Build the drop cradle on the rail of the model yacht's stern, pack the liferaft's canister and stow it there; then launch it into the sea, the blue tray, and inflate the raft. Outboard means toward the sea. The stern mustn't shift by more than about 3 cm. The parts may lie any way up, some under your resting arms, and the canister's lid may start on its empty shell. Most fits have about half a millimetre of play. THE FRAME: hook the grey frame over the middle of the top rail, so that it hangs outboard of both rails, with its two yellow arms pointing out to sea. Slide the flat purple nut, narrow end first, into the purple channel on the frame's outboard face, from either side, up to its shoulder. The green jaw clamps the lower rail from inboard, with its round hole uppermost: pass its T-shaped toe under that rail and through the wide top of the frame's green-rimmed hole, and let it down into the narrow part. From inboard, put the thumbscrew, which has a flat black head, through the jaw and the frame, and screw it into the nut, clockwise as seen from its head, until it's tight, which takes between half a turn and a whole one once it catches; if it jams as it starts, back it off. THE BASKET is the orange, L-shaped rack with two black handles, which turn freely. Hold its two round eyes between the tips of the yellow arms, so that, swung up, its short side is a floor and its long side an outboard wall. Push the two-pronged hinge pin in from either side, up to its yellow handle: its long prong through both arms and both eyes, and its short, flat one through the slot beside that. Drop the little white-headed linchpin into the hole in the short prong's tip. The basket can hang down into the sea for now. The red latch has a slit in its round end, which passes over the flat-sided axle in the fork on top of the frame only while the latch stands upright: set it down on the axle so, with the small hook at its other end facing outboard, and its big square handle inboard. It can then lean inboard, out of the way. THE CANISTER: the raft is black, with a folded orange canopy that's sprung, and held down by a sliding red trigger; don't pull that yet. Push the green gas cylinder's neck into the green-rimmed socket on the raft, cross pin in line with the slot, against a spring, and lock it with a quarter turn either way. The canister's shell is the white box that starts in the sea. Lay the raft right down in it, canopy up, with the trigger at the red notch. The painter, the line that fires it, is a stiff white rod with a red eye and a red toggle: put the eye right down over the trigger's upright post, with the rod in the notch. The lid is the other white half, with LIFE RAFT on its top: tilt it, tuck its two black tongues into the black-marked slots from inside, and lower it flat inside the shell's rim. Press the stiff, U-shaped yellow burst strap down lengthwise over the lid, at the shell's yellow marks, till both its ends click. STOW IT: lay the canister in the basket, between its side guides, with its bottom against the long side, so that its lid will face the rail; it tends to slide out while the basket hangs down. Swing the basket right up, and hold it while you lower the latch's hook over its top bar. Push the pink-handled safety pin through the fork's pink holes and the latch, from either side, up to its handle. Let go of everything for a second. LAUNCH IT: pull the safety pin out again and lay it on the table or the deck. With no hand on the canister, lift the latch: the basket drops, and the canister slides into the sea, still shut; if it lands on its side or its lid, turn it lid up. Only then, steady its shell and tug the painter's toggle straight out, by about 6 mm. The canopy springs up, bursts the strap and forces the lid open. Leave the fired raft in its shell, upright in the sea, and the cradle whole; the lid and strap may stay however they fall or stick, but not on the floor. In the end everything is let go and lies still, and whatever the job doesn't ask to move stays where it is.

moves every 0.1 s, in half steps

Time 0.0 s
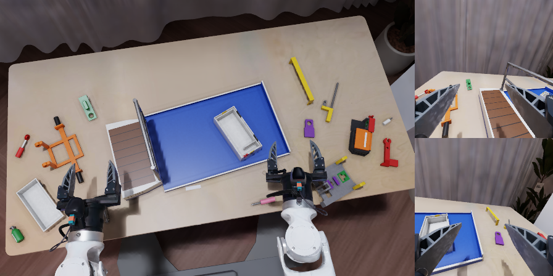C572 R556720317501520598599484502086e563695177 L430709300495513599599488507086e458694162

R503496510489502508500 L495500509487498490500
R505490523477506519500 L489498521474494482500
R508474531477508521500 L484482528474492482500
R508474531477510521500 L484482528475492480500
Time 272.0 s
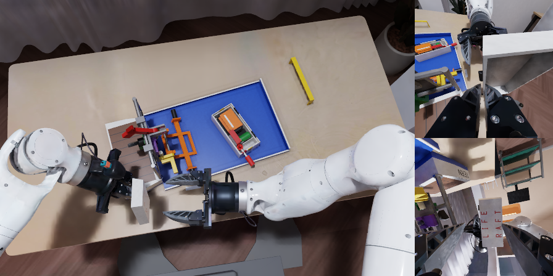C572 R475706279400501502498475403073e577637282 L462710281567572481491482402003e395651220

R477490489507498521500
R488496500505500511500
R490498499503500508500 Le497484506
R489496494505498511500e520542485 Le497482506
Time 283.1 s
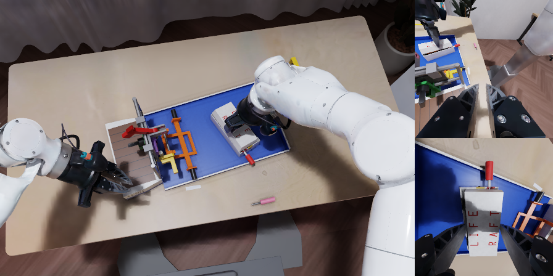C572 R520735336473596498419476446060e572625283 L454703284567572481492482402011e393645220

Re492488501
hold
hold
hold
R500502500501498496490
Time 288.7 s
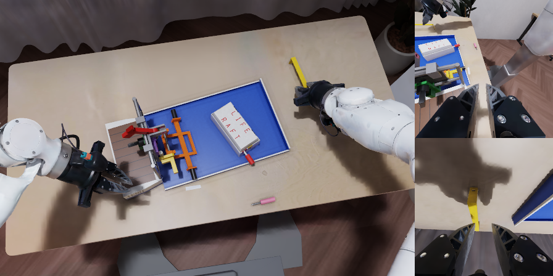C572 R571736369478573564405500468032e596631274 L454703284567572481492482402011e393645220

R515500510504502501500
R515500510506502501500
R515502510
R515500510504502501500
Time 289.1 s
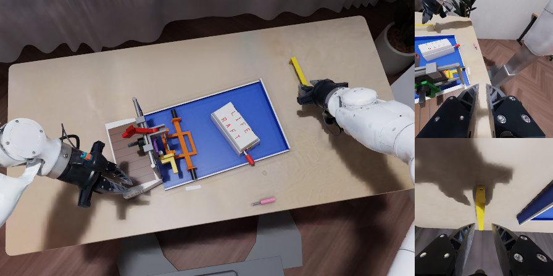C572 R573736371479571567405500469032e596632274 L454703284567572481492482402011e393645220

R509498507e509510495
R504500503
hold
hold
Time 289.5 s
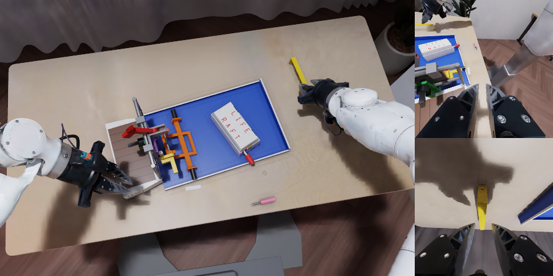C572 R574736371479571567405500470032e597633274 L454703284567572481492482402011e393645220

hold
R504498503
hold
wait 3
R497508508
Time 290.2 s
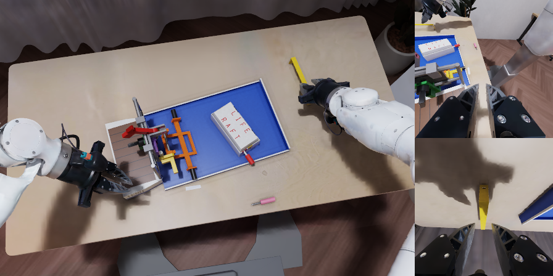C572 R574736372479571568405501470032e597634274 L454703284567572481492482402011e393645220

R496516516
R492518515500498502500
R492512511
R495510509
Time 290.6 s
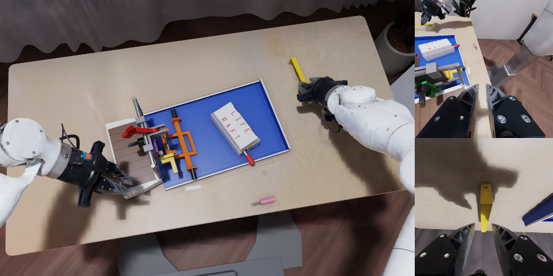C572 R574739375478571567405500469032e594638275 L454703284567572481492482402011e393645220

R493510509
R493512509
R495510509
R495508507
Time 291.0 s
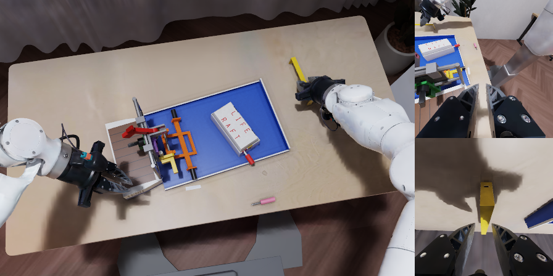C572 R573741376478571567405500469032e592640276 L454703284567572481492482402011e393645220

R495506505
R493504503500500502468
R496502501500500502468
R496500499500500500482
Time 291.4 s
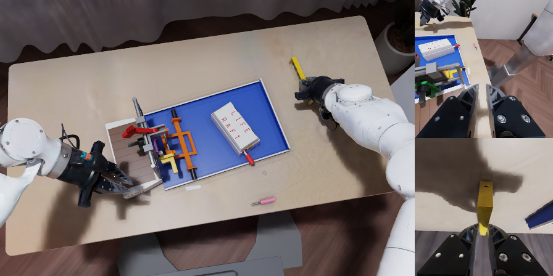C572 R573741377478570568405500469013e592641276 L454703284567572481492482402011e393645220

R496500499500500500488
R496500499500500500488
R496500499500500500488
R496500499
hold
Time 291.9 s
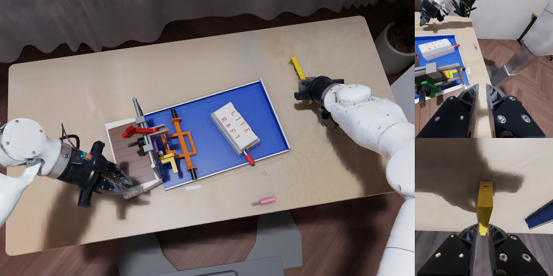C572 R573741377478570568405500470013e592641276 L454703284567572481492482402011e393645220

hold
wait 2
R500486500
R500470500
R504460501
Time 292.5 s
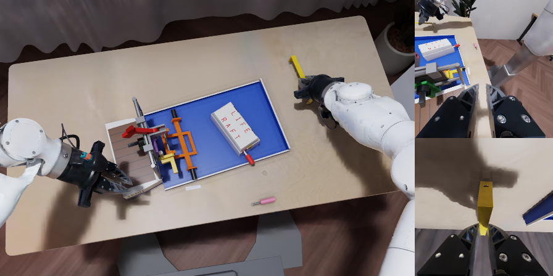C572 R572739377478570567405500469013e592639276 L454703284567572481492482402011e393645220

R504460501
R504476501
R504492501
R504502499
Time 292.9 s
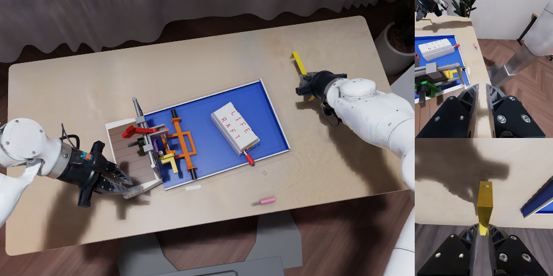C572 R572734377478570568405500470013e594635275 L454703284567572481492482402011e393645220

R504500501
R504500501
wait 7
R487484490500496500490
R473468478498494500490
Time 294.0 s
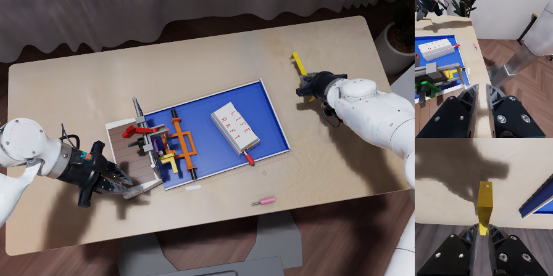C572 R572733376478571567405500469013e595634275 L454703284567572481492482402011e393645220

R460456472500494500490
R454454467500492500490
R449462462500490500490
R447468460500492498490
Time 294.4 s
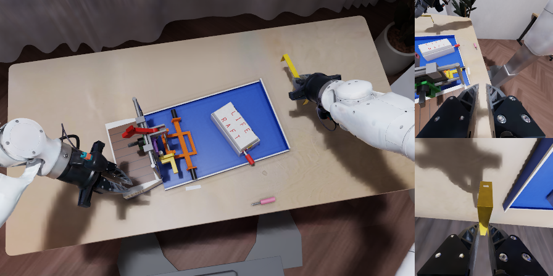C572 R562725369475571566407501463013e598624272 L454703284567572481492482402011e393645220

R444478457500492498490
R442484457500492500490
R442490455500492500490
R442494455500492500490
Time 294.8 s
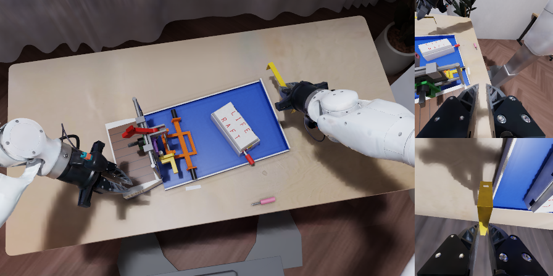C572 R551722360472571564409502459013e599620271 L454703284567572481492482402011e393645220

R440496455500492500490e507496495
R438498453500492500490e505500497
R438500453500494500490
R440502453500492500490
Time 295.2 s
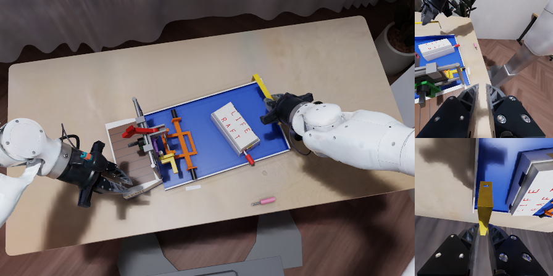C572 R542722352471571563411503455013e600619271 L454703284567572481492482402011e393645220

R436500454500490500490
R438500457502492500490
R457500474502494500490
R464506473500492500490
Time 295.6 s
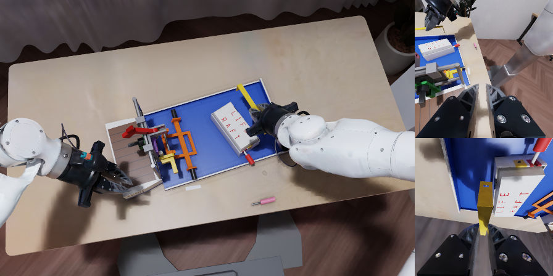C572 R531722344467571562413503450013e597619272 L454703284567572481492482402011e393645220

R464508473500494498490
R460508470500494500490
R475504480e497508504
R482506485500496500490
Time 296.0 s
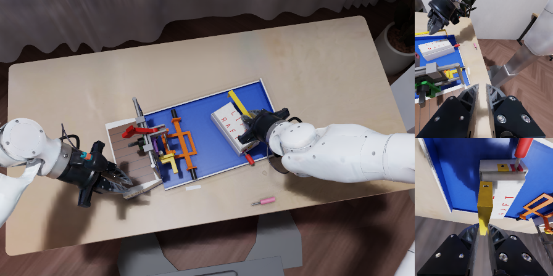C572 R526724340465571562415504448013e595620273 L454703284567572481492482402011e393645220

R482506485500496500490
R478506485
R482504487500496500490
R484504488
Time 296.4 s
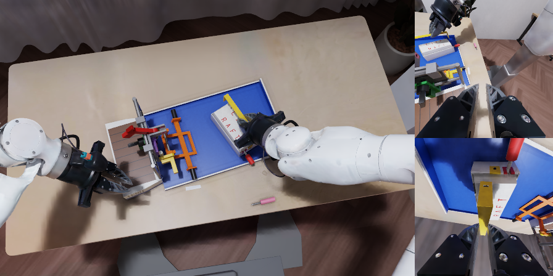C572 R523725338464571561416504446013e594620274 L454703284567572481492482402011e393645220

R484504488502496500490
R484504488
R486504488500496500490
R489502492
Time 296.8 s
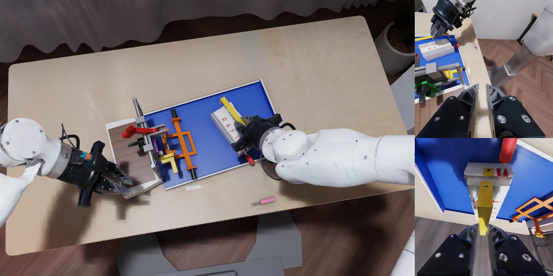C572 R521726337463570561417505444013e593621275 L454703284567572481492482402011e393645220

R493500495
R494500497
R496500497
R496500497
R496500497
R496500497
hold
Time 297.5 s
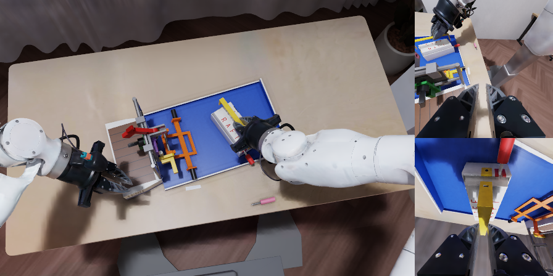C572 R520726336463570561417505444013e593621275 L454703284567572481492482402011e393645220

hold
hold
R500506500
R500512500
R502516500
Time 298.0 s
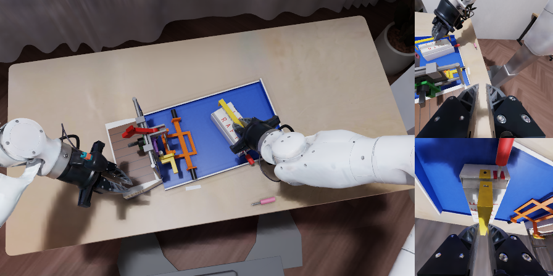C572 R520727336462570560418504444013e592622275 L454703284567572481492482402011e393645220

R502516502
R502512502
R502510502
R502508502
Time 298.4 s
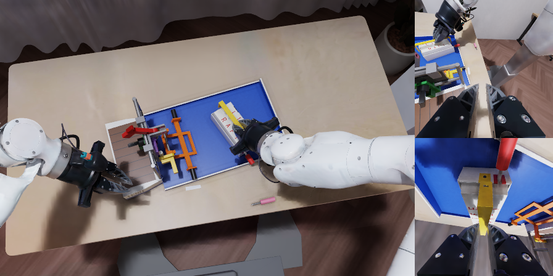C572 R520730335462570560418504444013e592623276 L454703284567572481492482402011e393645220

R502506502
R502504502
R501504504
R499504504
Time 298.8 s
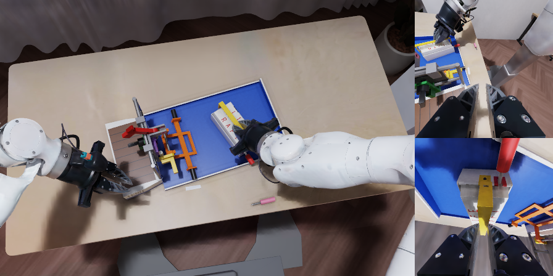C572 R520731336462570560418504444013e591624276 L454703284567572481492482402011e393645220

R500504502
hold
R504504503
R503504505
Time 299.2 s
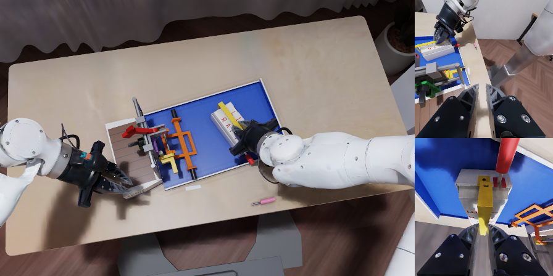C572 R520731335462570560418504444013e591625277 L454703284567572481492482402011e393645220

R502506502
R502504502
hold
R501500504
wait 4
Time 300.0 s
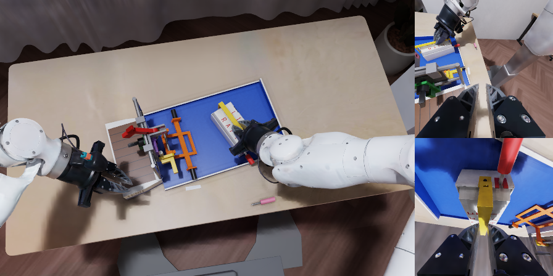C572 R520732336462570561418504444013e591625277 L454703284567572481492482402011e393645220

R502502500
R502504500
R500508500
R500510500
R500510500
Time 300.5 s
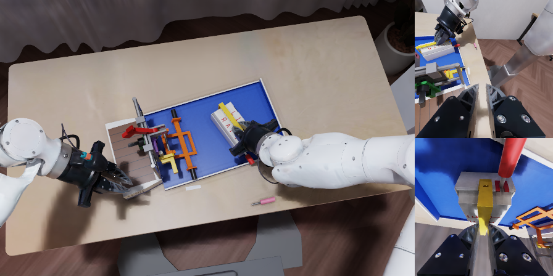C572 R520734336463570560417504444013e590626277 L454703284567572481492482402011e393645220

R500508500
R500510500
R500510500
R500506500
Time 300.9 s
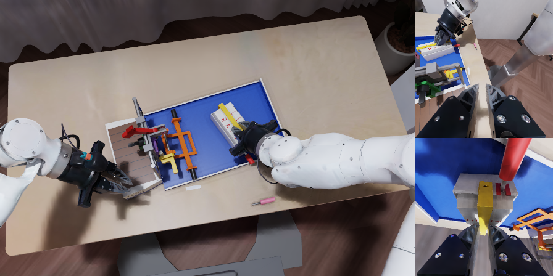C572 R520735336462570561417504444013e590627277 L454703284567572481492482402011e393645220

hold
R500504498
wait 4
R502502498
R502502498
R502504498
R502504498
R502504498
R502502498
R502502498500500498514
R502504498500500498507
R501504496
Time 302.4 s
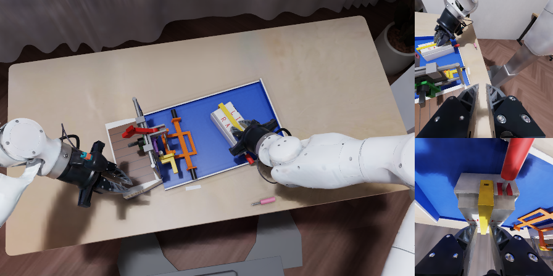C572 R520735337463570561417505444020e590627278 L454703284567572481492482402011e393645220

R501504496
R501502496
R501502496
R501502496
R503488492
R506474489
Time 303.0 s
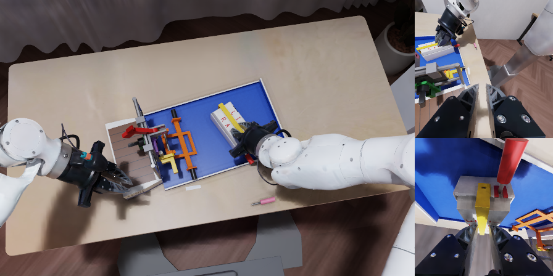C572 R520734334463571560418505443019e590626277 L454703284567572481492482402011e393645220

R507462495
R506454501
R503468505
R501482506
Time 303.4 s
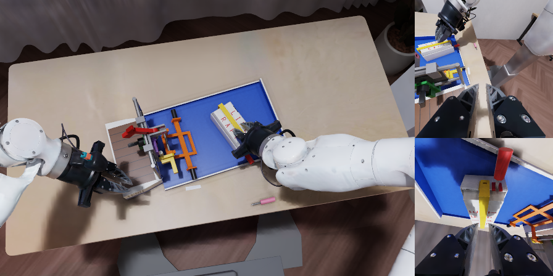C572 R521729333463571560418505443019e593622275 L454703284567572481492482402011e393645220

R499490508
R499492508
R499492508
R499490508
R499492508
R499494506
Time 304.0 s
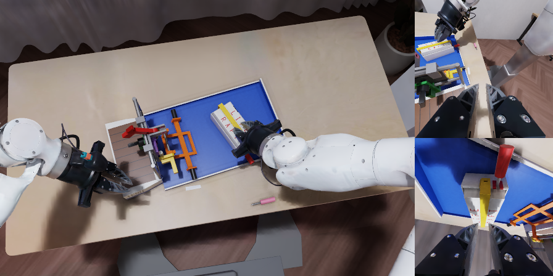C572 R521729333463570560418505443019e593622275 L454703284567572481492482402011e393645220

R499498504
hold
hold
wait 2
R517490510 L515486508497486504500
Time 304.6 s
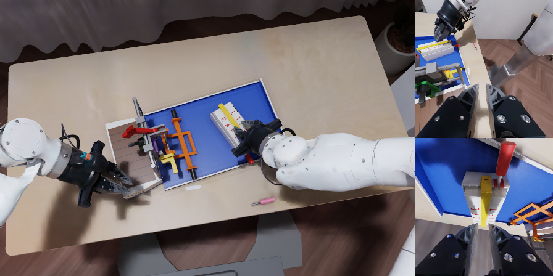C572 R521728334463570561418505443019e594622275 L455702284567572482494481402011e393644220

R535480523 L530474518495470507500
R553472536 L537464522497464508500
R557470539 L537464522497464506500
R561470541 L539468522499464506500
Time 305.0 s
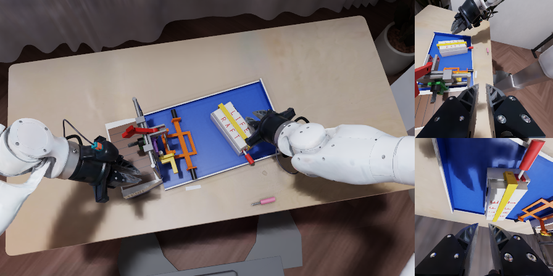C572 R530723340462570560418505443019e599619271 L462696289566575498521478405011e392643217

R561470541 L539472524499464506500
R561470541 L541480522504464503500
R559470541 L543488522506464501500
R559470541 L544496520506464499500
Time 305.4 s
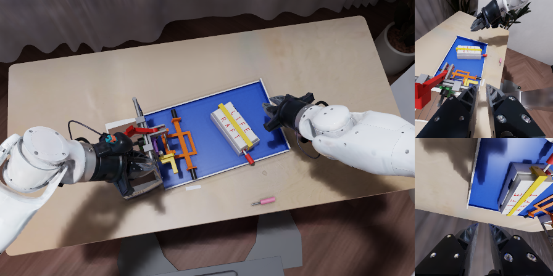C572 R541717348462570560418505443019e604616267 L470692296563576518548481414011e392643215

R559470541e525500477 L545498523507464497500
R561470539e523502479 L546502521505464497500
R559468541 L549504521507464495500
R559468541 L552506520505464495540e508518515
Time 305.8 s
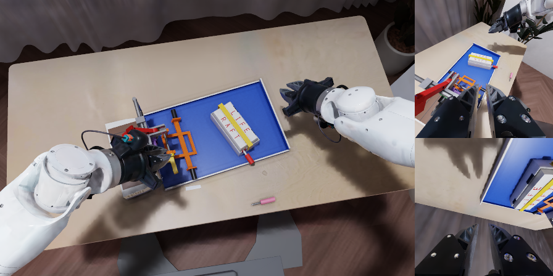C572 R552711356462570560418504443019e607615263 L479693302557573539570483431017e393648216

R559470541 L554508518501466494540e512520528
R537482524 L555508522499466494540
R517494509 L557508524499464494540
R502502498 L557512524495464495531
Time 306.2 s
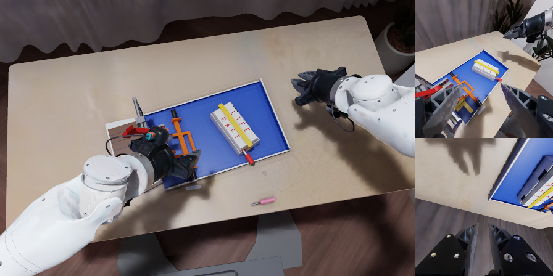C572 R558708360463570561418505444019e608615262 L489694308546571554586480453077e398655224

L559514523490464497515
L557520526486464498500
L552520530486466500500
L548522531484466502500
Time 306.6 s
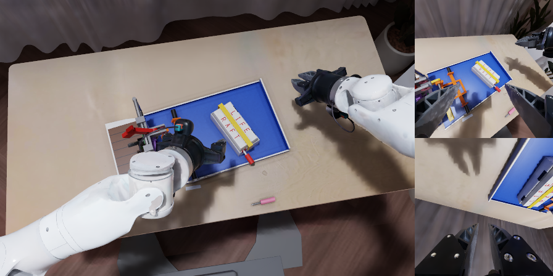C572 R558708360463570561418505444019e608615262 L500698313532576557595476479085e411663240

L548524531481466503500
L546530531481466505500
L542534530481468507500
L538542530480468509500e584480563
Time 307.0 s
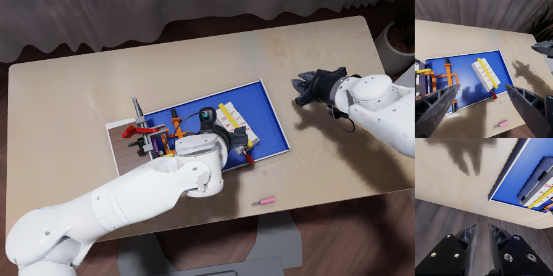C572 R558708360463570561418505444019e608615262 L510705319516584551597478506085e430667253

L536544531480466511500e584468559
L530548533484468514500
L530556531484470512500
L522562527486470512500
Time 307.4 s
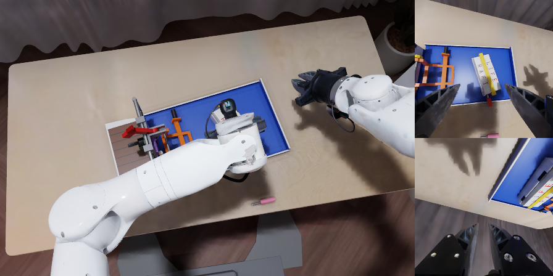C572 R558708360463570561418505444019e608615262 L517715325499591542595488530085e447663262

L518562527490470513500e581476524
L508538515495482507500e544466520
L503530519499486508500
L508536517497484508500
